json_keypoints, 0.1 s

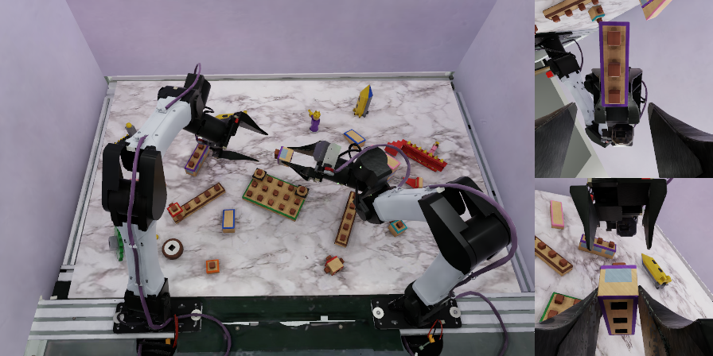R 330 -8 183, 34 94 9, 85 -34 40, 31. L 362 68 179, -9 -83 -55, 85 -35 39, 65. Camera -166 52 944, 50 -1 -87, -1 -100 0
{"right": {"points": [290.0, -120.7, 172.1, 308.7, 0.6, 172.4, 352.3, -17.0, 192.8]}, "left": {"points": [372.3, 167.3, 244.7, 398.1, 52.9, 195.4, 325.6, 82.4, 162.3]}}

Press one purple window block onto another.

{"right": {"points": [290.0, -120.7, 172.1, 322.0, -4.8, 178.7, 339.0, -11.6, 186.6]}, "left": {"points": [369.2, 146.4, 235.6, 394.3, 31.2, 187.3, 321.6, 61.2, 153.8]}}
